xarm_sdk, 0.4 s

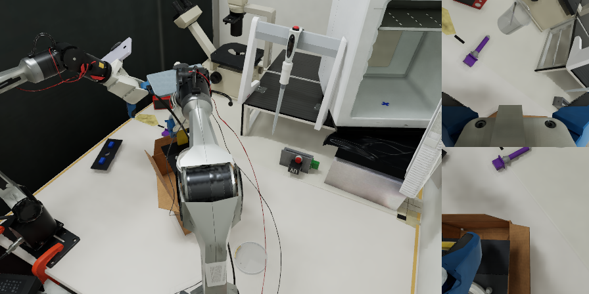R 360 31 207, 33 45 -83, 81 -59 0, 28. L 425 163 220, 66 -24 -71, 41 -68 61, 45. Camera -208 -416 820, 63 35 -69, 48 -88 -1
right.set_servo_cartesian([359.7, 30.7, 206.5, 179.9, -33.7, 54.2])
right.set_gripper_position(164)
left.set_servo_cartesian([425.0, 163.2, 220.2, 139.1, -20.5, 48.0])
left.set_gripper_position(268)

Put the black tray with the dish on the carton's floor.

right.set_servo_cartesian([363.0, 47.8, 220.2, 179.5, -37.5, 55.6])
right.set_gripper_position(88)
left.set_servo_cartesian([425.0, 163.3, 220.3, 139.1, -20.6, 48.0])
left.set_gripper_position(273)
